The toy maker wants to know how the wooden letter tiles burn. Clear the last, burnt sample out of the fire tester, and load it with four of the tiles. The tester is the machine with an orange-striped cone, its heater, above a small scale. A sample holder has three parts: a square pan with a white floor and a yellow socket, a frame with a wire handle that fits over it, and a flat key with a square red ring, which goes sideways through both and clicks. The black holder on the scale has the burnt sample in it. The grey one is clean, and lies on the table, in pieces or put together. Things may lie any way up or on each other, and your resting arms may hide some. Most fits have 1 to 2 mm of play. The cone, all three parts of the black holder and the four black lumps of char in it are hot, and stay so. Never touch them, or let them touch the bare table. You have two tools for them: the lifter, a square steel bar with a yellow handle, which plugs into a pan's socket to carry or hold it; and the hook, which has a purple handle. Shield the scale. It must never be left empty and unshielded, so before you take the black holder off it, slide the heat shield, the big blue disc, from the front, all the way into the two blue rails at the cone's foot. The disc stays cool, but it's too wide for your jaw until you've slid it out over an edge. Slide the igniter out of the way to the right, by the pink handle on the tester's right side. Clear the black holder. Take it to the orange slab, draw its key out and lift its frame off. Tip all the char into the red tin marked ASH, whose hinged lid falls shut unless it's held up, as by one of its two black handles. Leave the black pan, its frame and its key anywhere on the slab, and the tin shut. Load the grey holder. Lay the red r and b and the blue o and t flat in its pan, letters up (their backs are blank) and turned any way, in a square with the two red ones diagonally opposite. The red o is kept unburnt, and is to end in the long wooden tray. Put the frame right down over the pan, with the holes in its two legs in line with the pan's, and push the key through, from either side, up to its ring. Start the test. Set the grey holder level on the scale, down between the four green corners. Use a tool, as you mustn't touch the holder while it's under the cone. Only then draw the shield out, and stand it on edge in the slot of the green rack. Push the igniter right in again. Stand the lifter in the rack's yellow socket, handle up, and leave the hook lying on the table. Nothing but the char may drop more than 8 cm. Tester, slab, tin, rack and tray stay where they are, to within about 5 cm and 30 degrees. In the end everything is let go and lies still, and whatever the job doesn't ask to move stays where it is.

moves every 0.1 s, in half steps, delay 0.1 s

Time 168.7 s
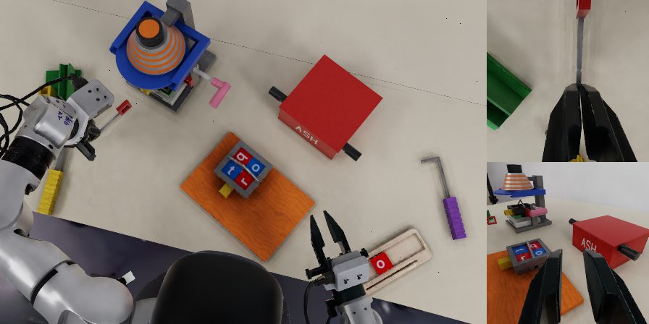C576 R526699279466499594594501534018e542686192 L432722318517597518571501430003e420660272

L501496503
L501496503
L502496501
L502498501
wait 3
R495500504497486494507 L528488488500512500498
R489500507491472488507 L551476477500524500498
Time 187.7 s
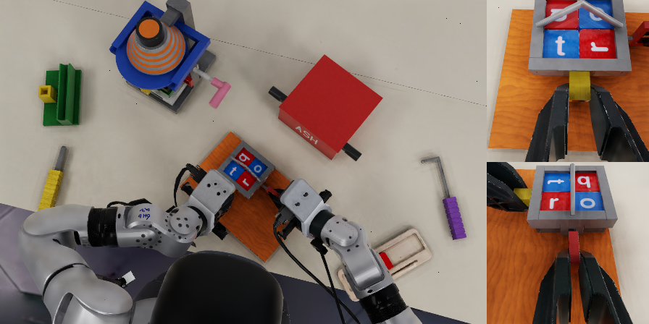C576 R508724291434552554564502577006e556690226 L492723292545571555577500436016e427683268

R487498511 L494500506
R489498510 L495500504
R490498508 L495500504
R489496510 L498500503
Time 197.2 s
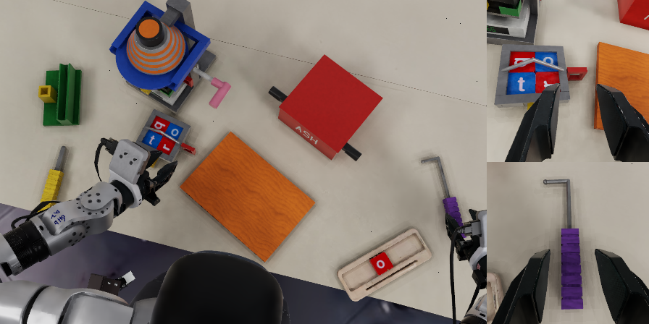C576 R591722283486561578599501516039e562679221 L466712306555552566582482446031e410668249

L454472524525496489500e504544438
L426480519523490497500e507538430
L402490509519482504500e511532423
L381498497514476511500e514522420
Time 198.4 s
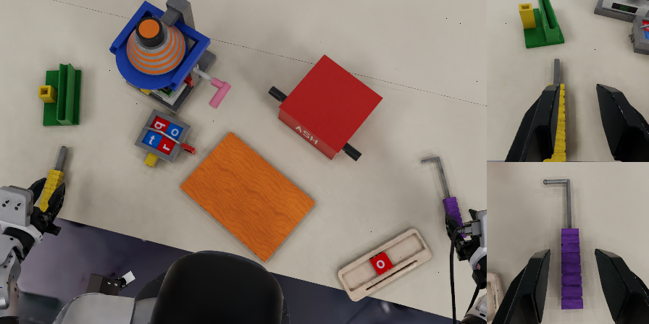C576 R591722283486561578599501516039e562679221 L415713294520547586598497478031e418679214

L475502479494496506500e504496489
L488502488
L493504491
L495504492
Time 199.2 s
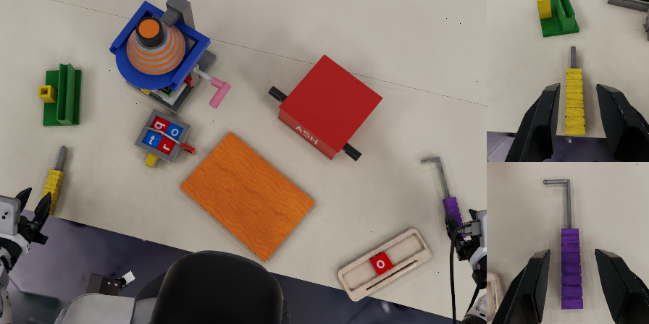C576 R591722283486561578599501516039e562679221 L411713290516550585598500481031e419678212

hold
hold
hold
L501510503502500501511
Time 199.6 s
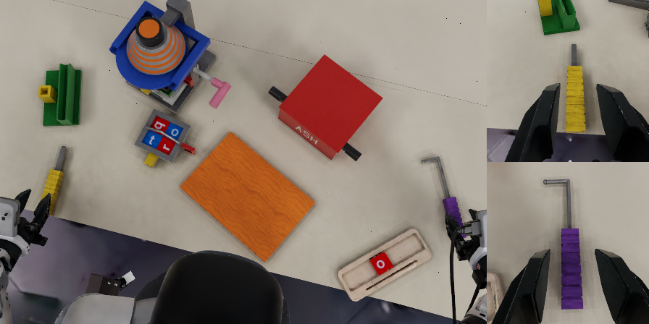C576 R591722283486561578599501516039e562679221 L411713290516550585598500481031e420678211

L500518507502498501511
L502522508502500501506
L503520506
L501518505
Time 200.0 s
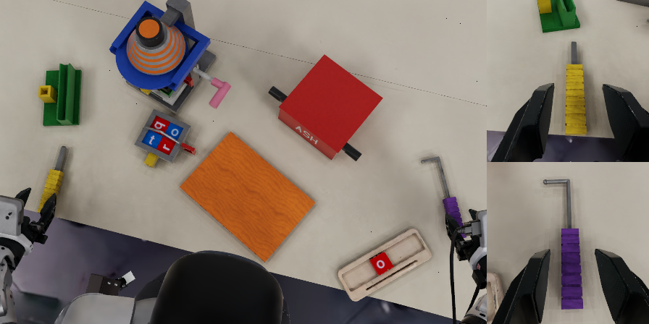C576 R591722283486561578599501516039e562679221 L411716291516550585598500481041e420680212

L503518506
L501518505
L501516505
L502510504
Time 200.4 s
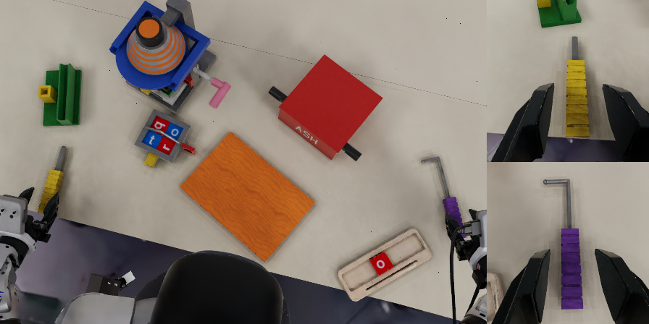C576 R591722283486561578599501516039e562679221 L411719292516550585598501482042e420681213

L502504504
L503500502
L503500502
L502500504
L503500502
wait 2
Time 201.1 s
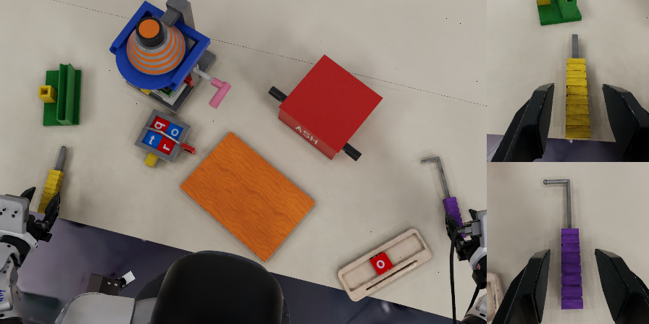C576 R591722283486561578599501516039e562679221 L411720292516550585598501481042e421682214

hold
L500508507
L502516513
L501524514
L499526513
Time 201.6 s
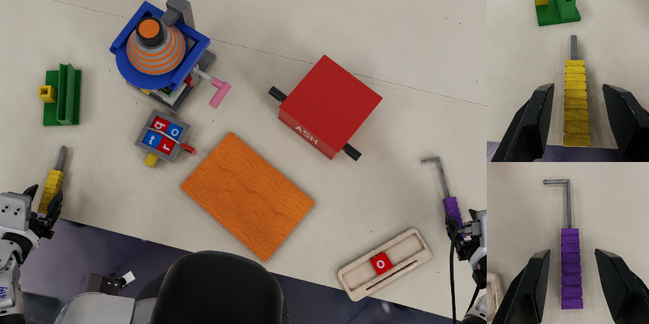C576 R591722283486561578599501516039e562679221 L412721293517549586598500481042e421683215

L499526513
L501526514498498503500
L500518507
L501510503
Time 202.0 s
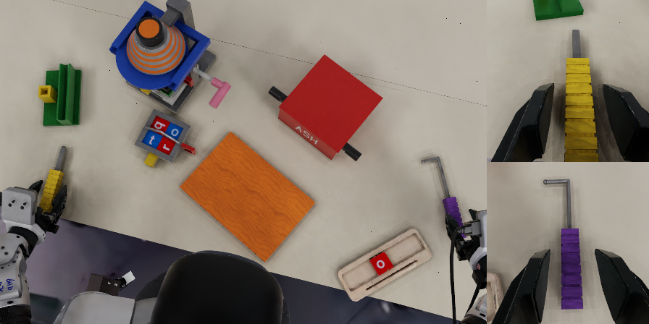C576 R591722283486561578599501516039e562679221 L412725296516550585598501481042e421686218

hold
L500502500500500500467
L500500500500500500467
L500500500500500500480
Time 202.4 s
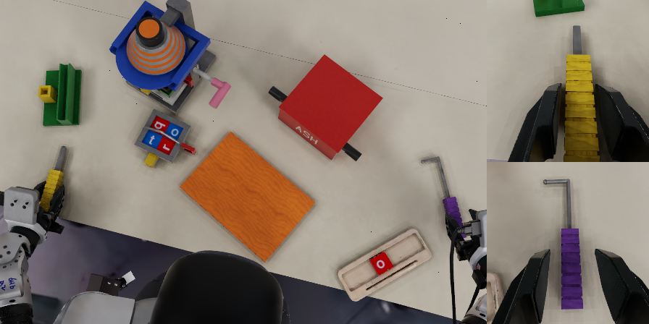C576 R591722283486561578599501516039e562679221 L412726296515550585598501482024e421686218

L502500501500500500489
L502500501500500500489
L502500501500500500489
L500480500
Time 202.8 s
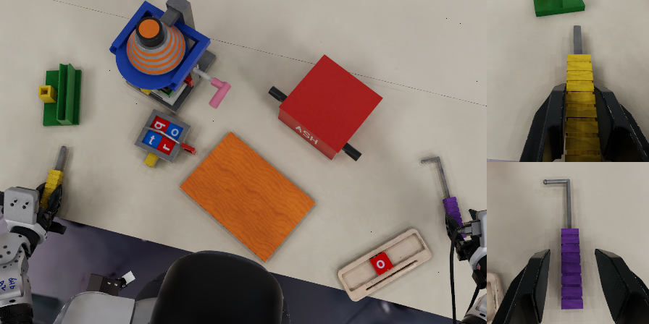C576 R591722283486561578599501516039e562679221 L412726296515550585598501482020e421686218

L500460500
L499462502
L501476505
L498490503
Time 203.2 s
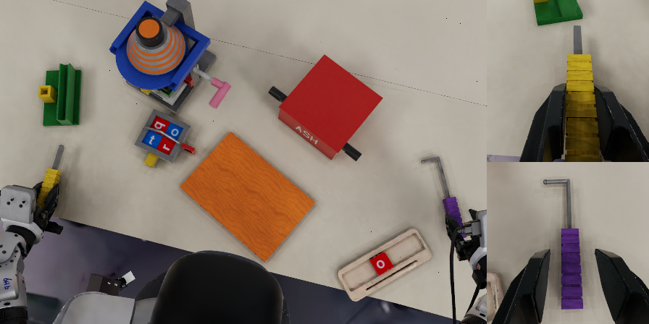C576 R591722283486561578599501516039e562679221 L412722296515551585598502481020e420684217

L496494502
L497494501
L499494502
L497496501
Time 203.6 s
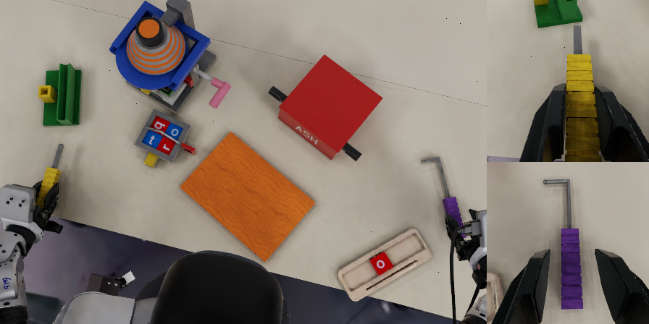C576 R591722283486561578599501516039e562679221 L412722296515551585598502481020e420684217

hold
hold
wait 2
L523490516500510500490
L547478530500518500490
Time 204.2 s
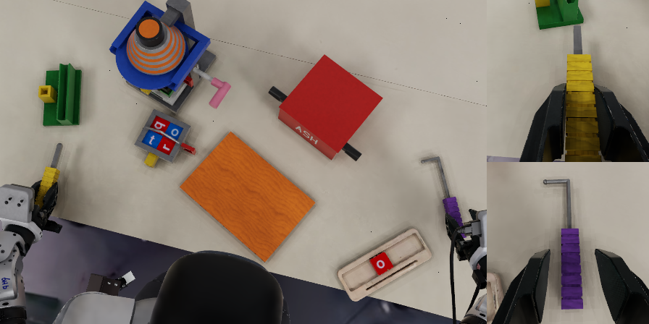C576 R591722283486561578599501516039e562679221 L412721296515551585598502481020e419684218

L567472540498524499490
L553480529499518497490
L553482529499518497490
L557478533498520499490
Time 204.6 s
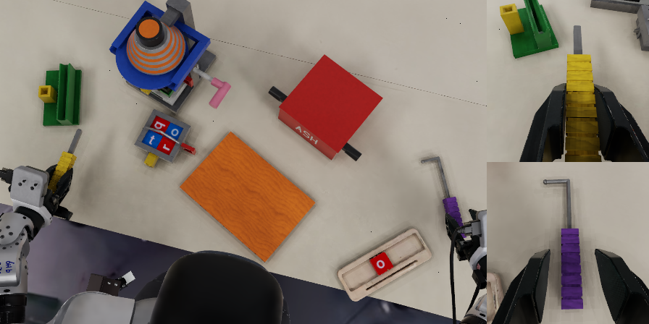C576 R591722283486561578599501516039e562679221 L420716302525550583595502470020e417683222

L571470542500526500490
L550482525498518499490
L548486526498516499490
L548486528498516499490
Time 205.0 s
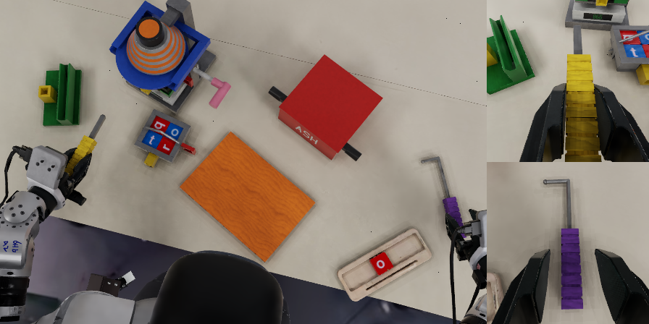C576 R591722283486561578599501516039e562679221 L430712308535550579591502458020e415683229

L551482532500518500490
L541488524498514499490
L529492517498510499490
L520502517
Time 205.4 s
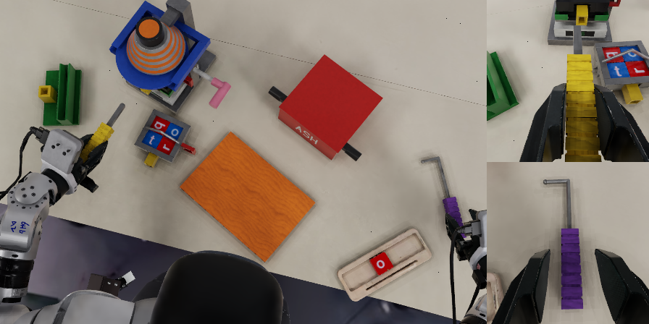C576 R591722283486561578599501516039e562679221 L438709313543550575586502450020e414683235

L516508516
L515508518
L511508516
L509508517
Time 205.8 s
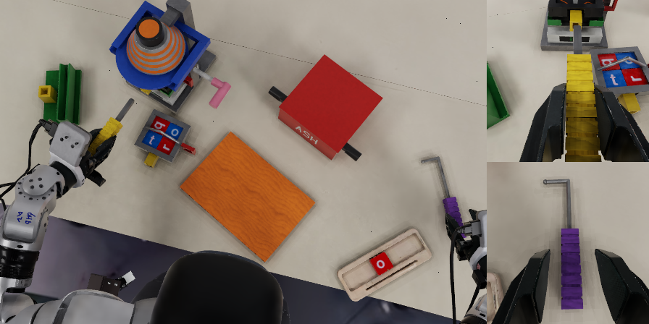C576 R591722283486561578599501516039e562679221 L441710315545550574585501448020e414684239

L509506517
L509506517
L506506513
L503504506
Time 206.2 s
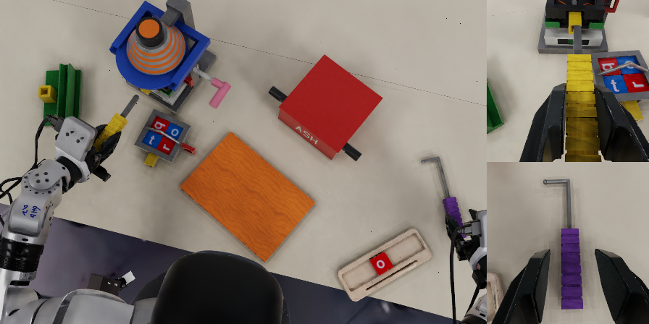C576 R591722283486561578599501516039e562679221 L442711318545550574585500448020e415684241

L501500505
L501498505
L501498505
L501496505
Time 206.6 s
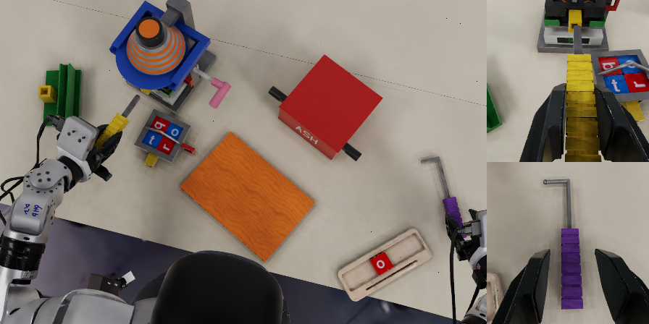C576 R591722283486561578599501516039e562679221 L443711318545551574586500448020e415685241

L500498504
L501498503
hold
hold
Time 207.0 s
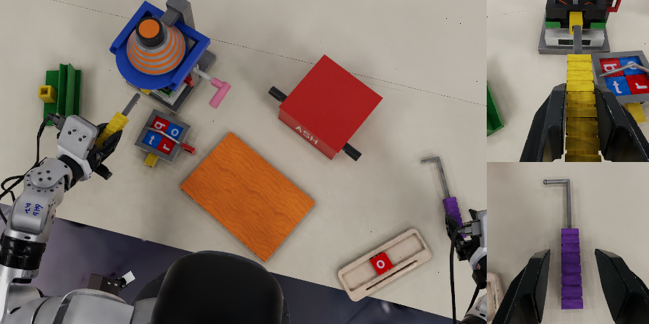C576 R591722283486561578599501516039e562679221 L443711318544550574586501448020e415685242

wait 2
L501506503
L501512503
L501512503499500502490
L501510505
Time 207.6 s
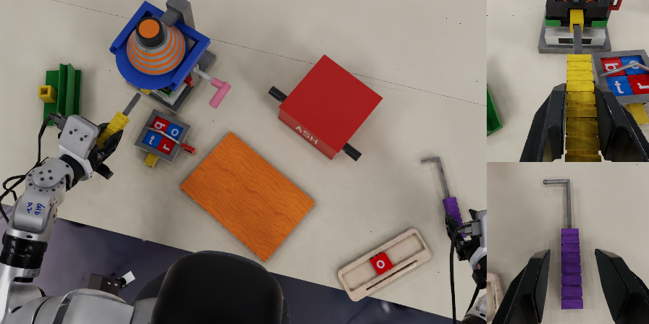C576 R591722283486561578599501516039e562679221 L443712319544551574586501448020e416685242

L503510506
L502510508
L504506509
L503502506
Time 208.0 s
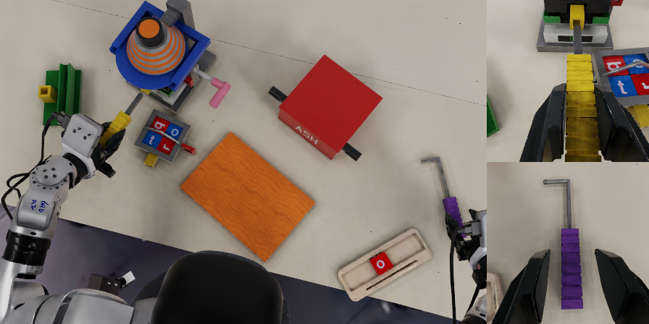C576 R591722283486561578599501516039e562679221 L443714320544551574585501448020e416686243

hold
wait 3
L502500501
hold
hold
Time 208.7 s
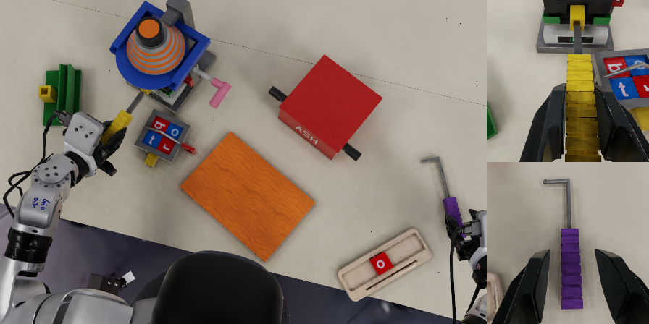C576 R591722283486561578599501516039e562679221 L444714320544551574585501448020e417686244

L502500504
L505500508
L506500510
L506502510
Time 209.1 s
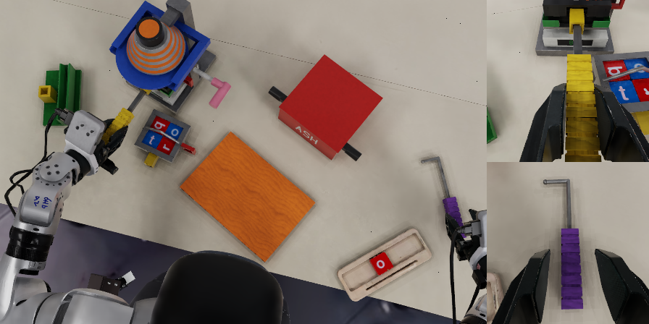C576 R591722283486561578599501516039e562679221 L444714321544551574585501448020e417686245

L506502510
L509502512
L509502512
L509502512
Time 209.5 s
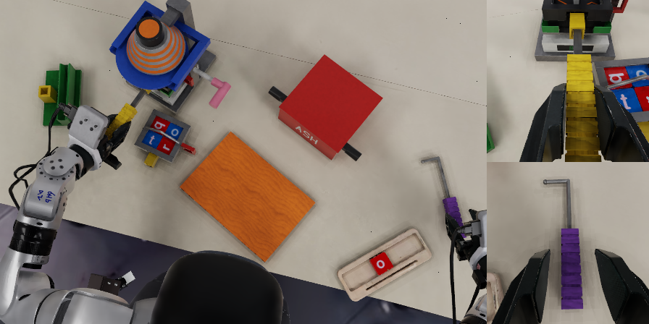C576 R591722283486561578599501516039e562679221 L446714324544551574585501448020e418687247

L504502509
L506502510
L507502511
L507502509
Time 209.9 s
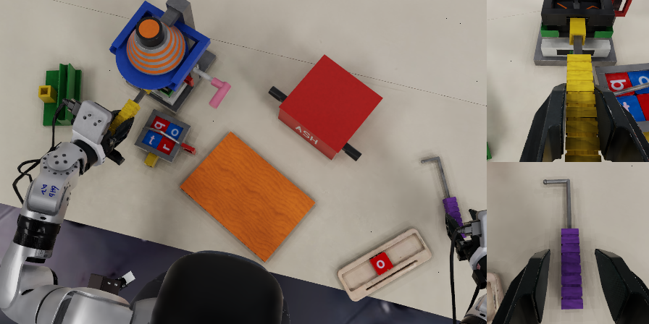C576 R591722283486561578599501516039e562679221 L447714326544551574585501448020e419687249

L502502504
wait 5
L502492501504500498490
L502486501506500497490
L500478500509500496490
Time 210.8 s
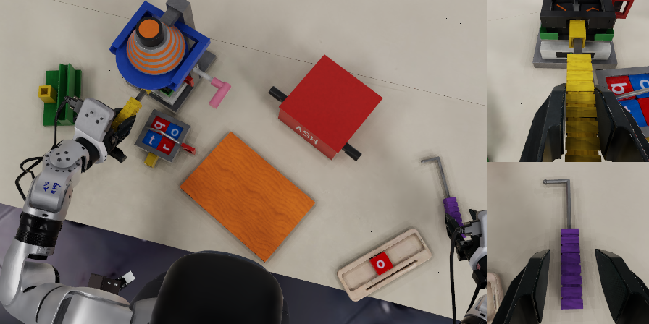C576 R591722283486561578599501516039e562679221 L447714326544551574585501448020e419687250

L499474502510502494490
L501478503508502495490
L502484504506502497490
L502490501
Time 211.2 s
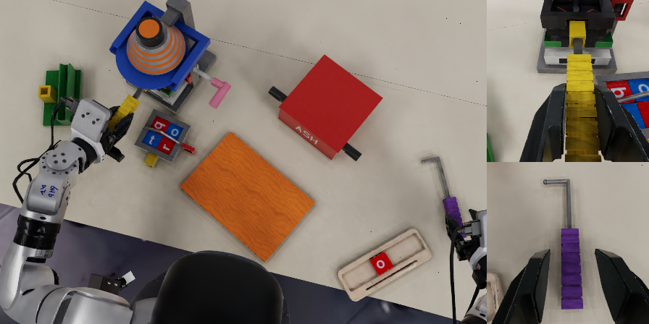C576 R591722283486561578599501516039e562679221 L447712326545548576586502448020e419687249

L502490501
L502492501
L500492500
L500494500
L500496500
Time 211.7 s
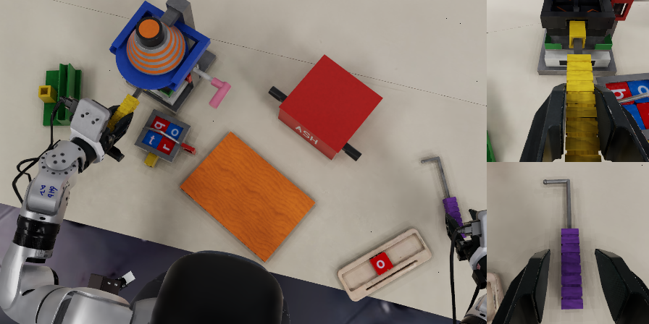C576 R591722283486561578599501516039e562679221 L447711326545547576586502448020e419687249

hold
hold
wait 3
L500498496
L498498492498502499490
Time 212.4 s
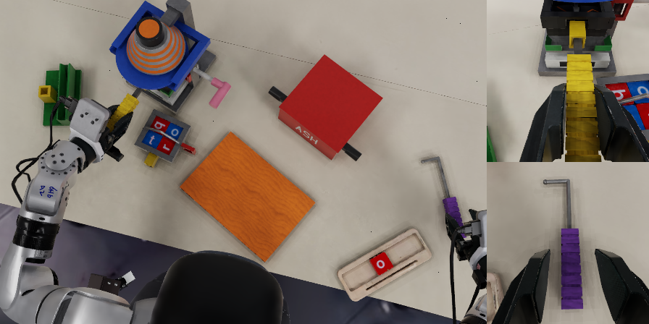C576 R591722283486561578599501516039e562679221 L447711326545546576585503448020e418687249

L495498488
L493500484
L492500482
L491498481
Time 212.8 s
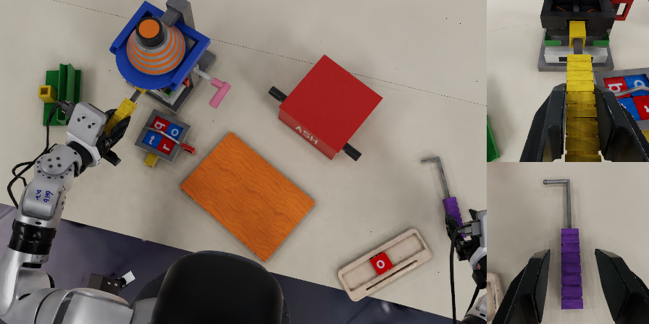C576 R591722283486561578599501516039e562679221 L446711324546547576585502447020e417687247

L486496476
L482496471
L481494470
L482494471
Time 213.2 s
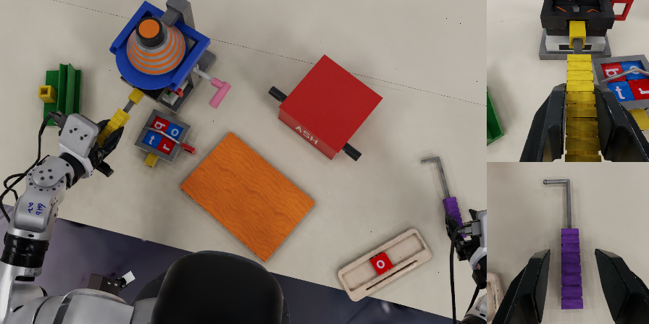C576 R591722283486561578599501516039e562679221 L443711319545548575585502447020e416686242

L482494471
L481496470
L481496470
L482498468
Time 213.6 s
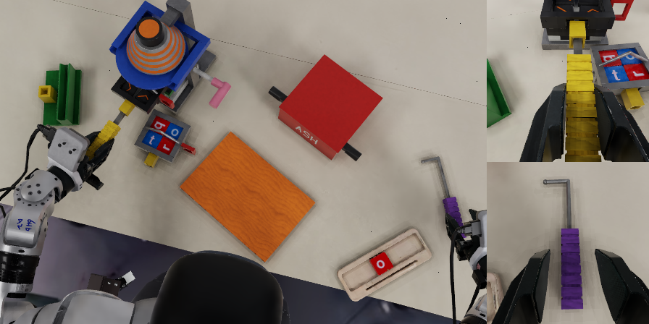C576 R591722283486561578599501516039e562679221 L439711314545547575585503447020e415684235

L482498468
L480498467
L476492465
L472488460
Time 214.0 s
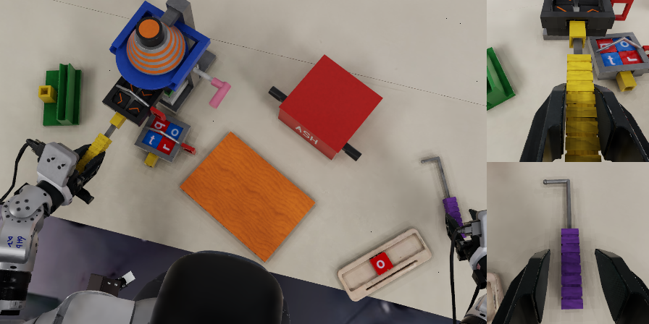C576 R591722283486561578599501516039e562679221 L435710308546547575585502447020e414682229

L475484455
L479482453502502497490
L514486457502512497490
L545492464502520497490
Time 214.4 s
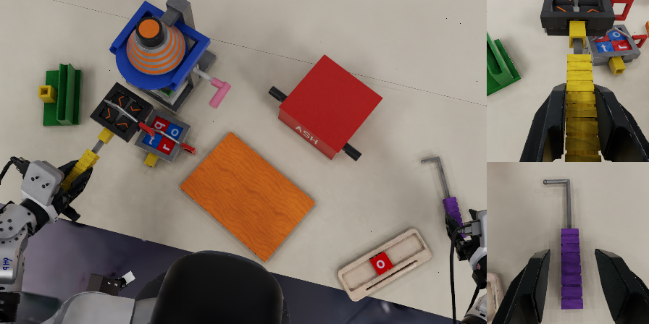C576 R591722283486561578599501516039e562679221 L432708300547546575584503446020e414679222

L569500466499526497490
L573508466498526499490
L573512466497524501490
L570512467497524501490
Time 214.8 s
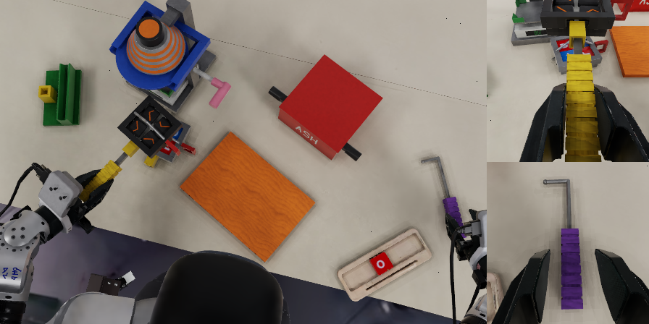C576 R591722283486561578599501516039e562679221 L444706295559544568574502433020e415678220

L568516471497518501490
L567520472496512500490
L565524476496506500490
L564526477
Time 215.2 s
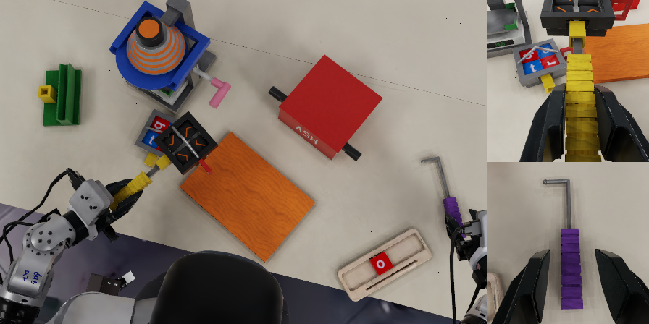C576 R591722283486561578599501516039e562679221 L456707291567543561566503425020e415679220

L564528477496498500490
L564528477496496500490
L559530479495494501490
L552530482495494501490
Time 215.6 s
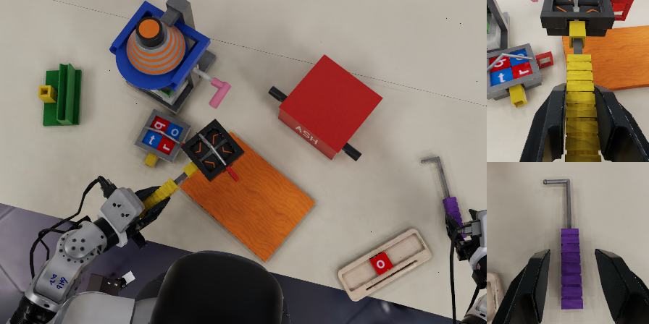C576 R591722283486561578599501516039e562679221 L467710289566543561567503426020e418683221

L540526484495496501490
L528528488495494501490e510512503
L518530492495490501490e508510502
L515532495496490500490
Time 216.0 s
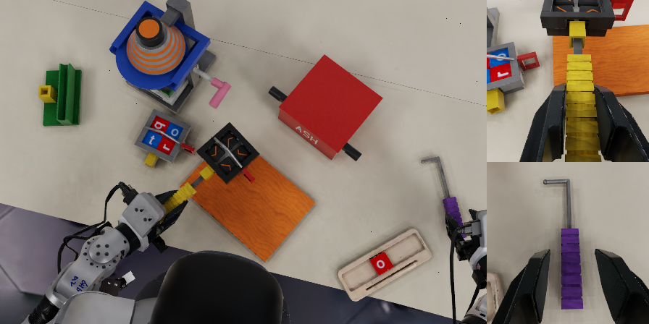C576 R591722283486561578599501516039e562679221 L473714288563544563570503428020e420687222

L510524494496492500490
L509520496497494501490
L506518497497492501490
L506524497496492500490
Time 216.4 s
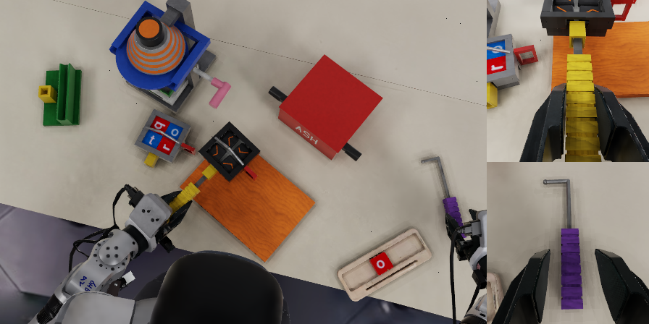C576 R591722283486561578599501516039e562679221 L474717289560545566573503432020e421689223

L506524497496492500490
L508520495496494500490
L508512495
L507508492
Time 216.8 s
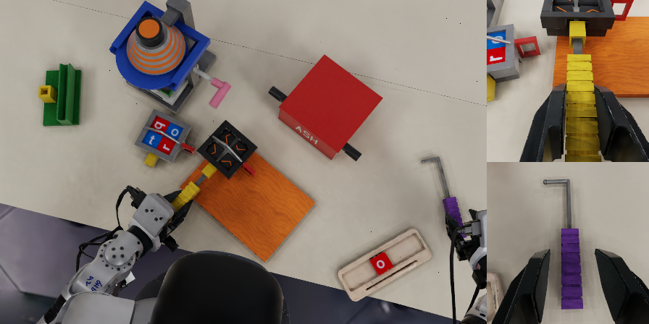C576 R591722283486561578599501516039e562679221 L474720289557546568576502435020e423690222

L507508492
L508508491
L508506491
L504504493
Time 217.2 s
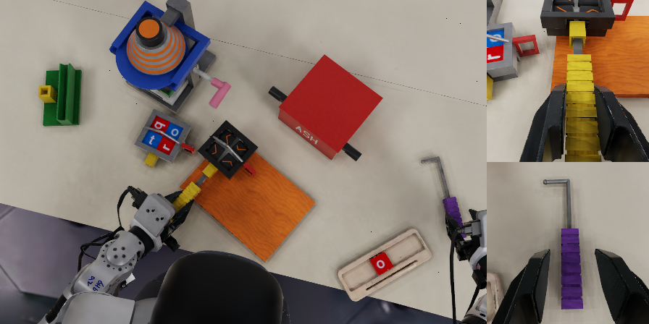C576 R591722283486561578599501516039e562679221 L474720289556546568577502436020e423691222

L503502495
hold
hold
hold
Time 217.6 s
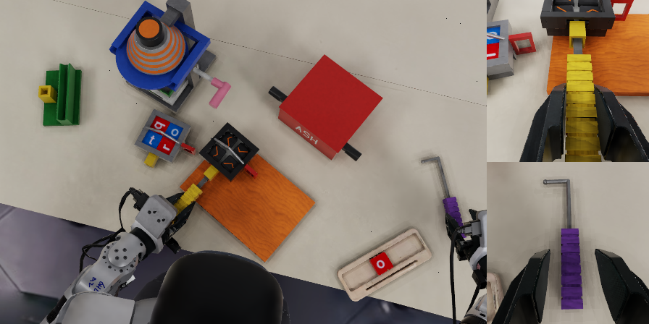C576 R591722283486561578599501516039e562679221 L475721288557547568576501436020e424691222

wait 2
L501506498
L504512498
L503512499
L503512499
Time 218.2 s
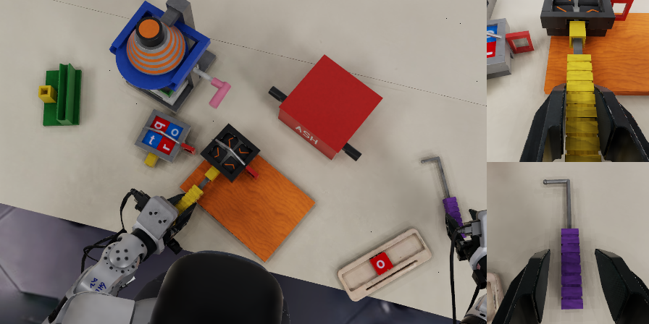C576 R591722283486561578599501516039e562679221 L475721288557547568576501435020e424691222

L504512498
L503510499498500503490
L502504501493500508490
L502502501494500506490
